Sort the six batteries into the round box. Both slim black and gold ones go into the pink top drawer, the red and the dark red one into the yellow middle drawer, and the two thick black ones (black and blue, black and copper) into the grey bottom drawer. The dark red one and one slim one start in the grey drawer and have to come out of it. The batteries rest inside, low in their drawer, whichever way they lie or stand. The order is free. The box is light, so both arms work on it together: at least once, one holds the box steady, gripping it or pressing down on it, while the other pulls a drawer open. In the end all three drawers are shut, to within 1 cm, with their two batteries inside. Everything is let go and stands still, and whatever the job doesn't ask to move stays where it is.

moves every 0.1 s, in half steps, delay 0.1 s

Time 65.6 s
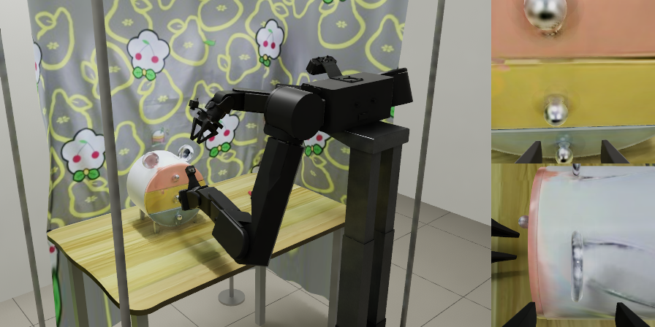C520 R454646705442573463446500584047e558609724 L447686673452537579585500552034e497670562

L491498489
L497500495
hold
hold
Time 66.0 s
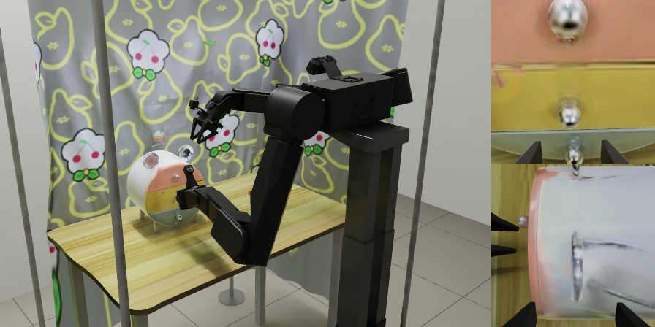C520 R454646705442573463446500584047e558609724 L445685672450536579585501553034e496670561

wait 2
R494508495
R488518493
R483524486 L496506507
R481530476 L490510515
R472536458 L486514522
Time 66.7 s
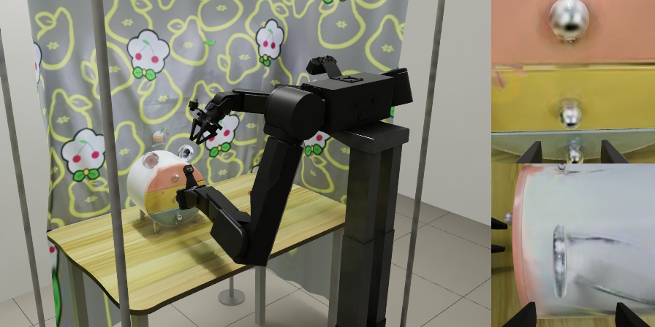C520 R453648708441573465448499585047e557609723 L445686672450536579585501553034e496670562

R469544456 L483514530
R474548460 L484510534
R480546465 L487512531
R485538472 L497514531
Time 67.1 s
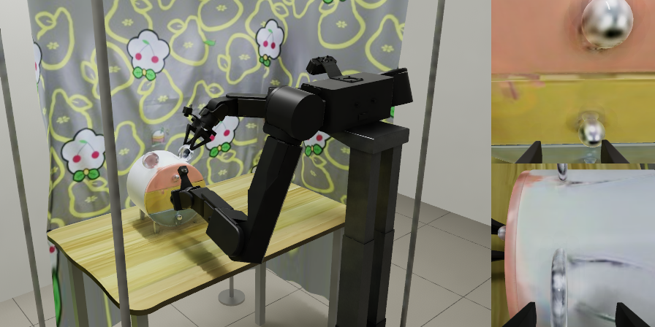C520 R448652704440572464447498585047e552609719 L439687674449536578584502554034e493669565

R488532471 L504512532
R490526471 L507514529
R492522469 L508514525
R495518472 L510514522
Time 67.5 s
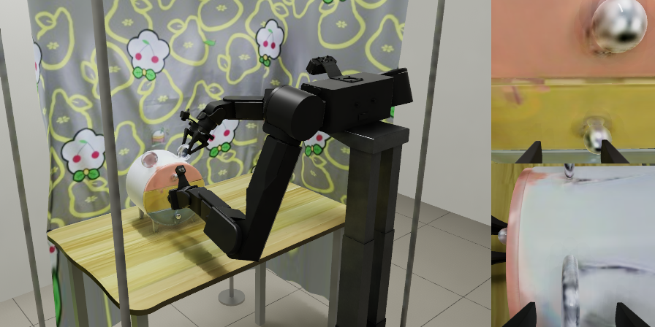C520 R446655703440572465448499585047e549609717 L437687676448535578584502555034e492669567

R496516473 L513514519
R496514473500496497460 L514514517
R496514473500496497460 L514514517
R498514472498496499472 L514514517
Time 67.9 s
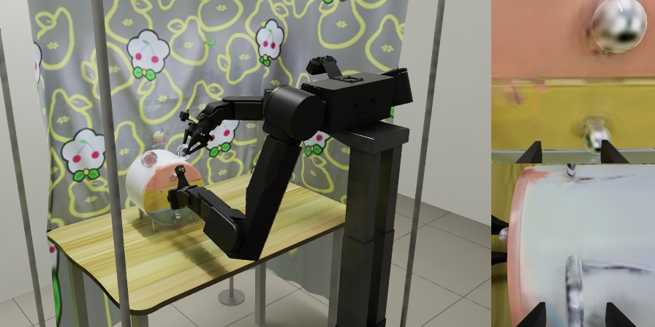C520 R446656703441572465448499585025e549609716 L437687677448535578584502555034e492669568

R498514472498496499492 L512514513
R499514470 L512512510
R499514470 L512512510
R499514473 L512512510
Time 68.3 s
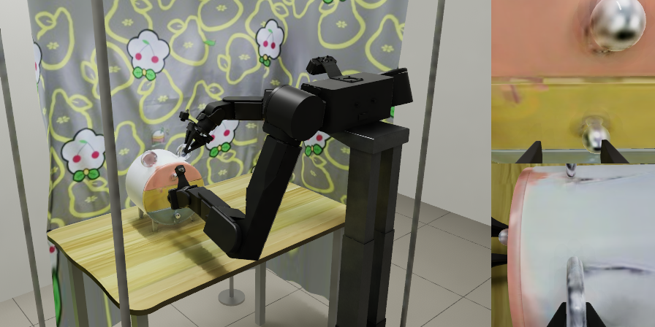C520 R445656704440572465449499586009e549609716 L437688677448535578584501555034e492670568

R499514473 L512512510500502497475
R499514473 L512512510500502497475
R499514473 L506512505497500497487
R499512473 L497510497
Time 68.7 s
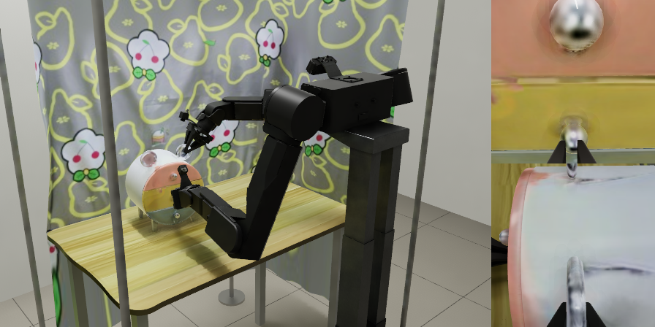C520 R445656704440572465449499586009e549609716 L439688679450534580585500553006e492670569

R499512473 L497510497
R499512473 L497510497
R499514473 L497510497
R499516473 L497512497
R500516472 L507512482
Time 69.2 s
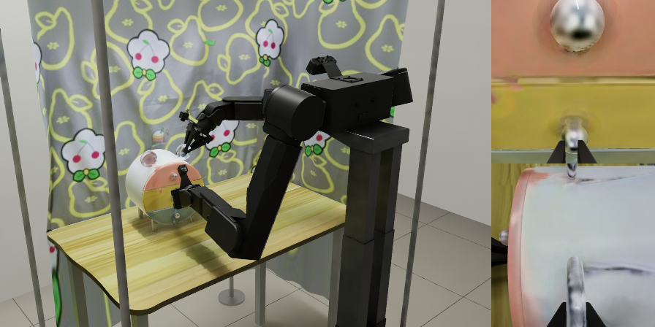C520 R445656704440572465449499586009e548609716 L439688679450535579585500553007e493670569

R500516472 L517510467
R500516472 L531506445
R501516477 L544502430
R501516477 L526496444
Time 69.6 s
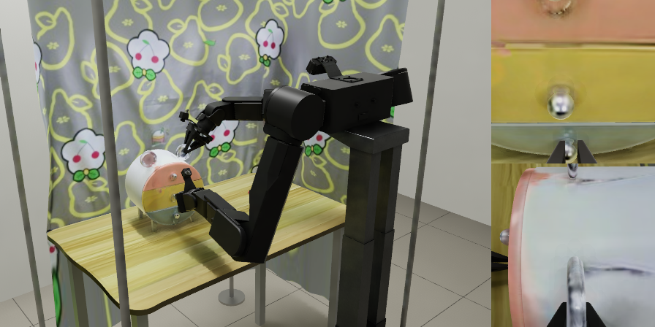C520 R445656703440572465449499586009e548609716 L445691675451537579585499553007e496670565

R501516477 L516488443
R501516474 L522484440
R501514474 L523488441
R501516477 L522496446
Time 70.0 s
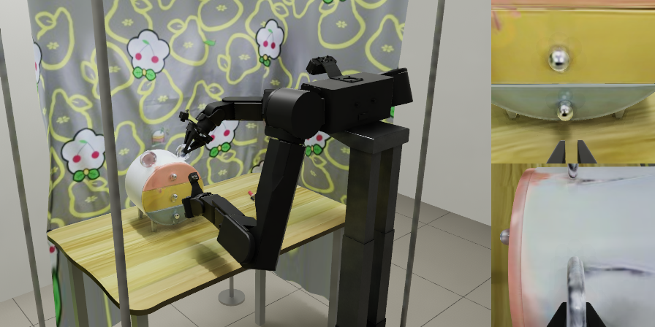C520 R445656703440572465449499586009e548609716 L451691665451537579585499553007e501670555

R501516477e494498495 L513486456
R501516477e494496495 L512484458
R503516481503496497500 L509492461
R504514485 L507492467
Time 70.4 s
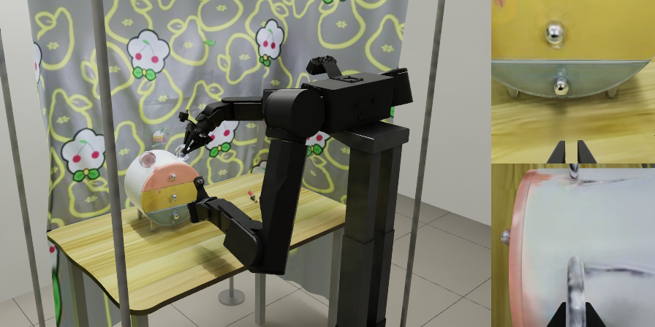C520 R444656702439571464448499585009e548608716 L455691658451537579585499553007e505668548

R506516487 L503490471
R504516485 L503488474
R506516487 L502490476
R505516488 L502490476
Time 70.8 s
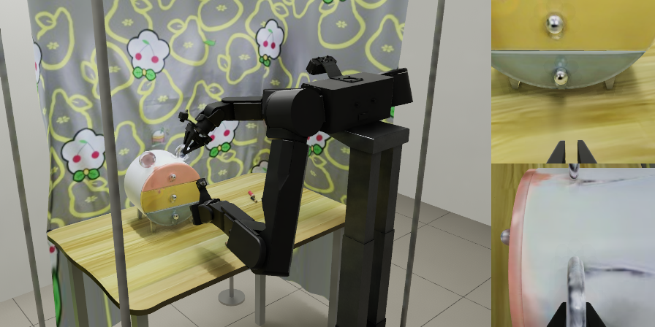C520 R444656702439571464448499586009e548608716 L458691655451537579585499553007e507667545

R506516487 L501492474
R505516488 L498492477
R505516488 L496492483
R505516488 L495490488
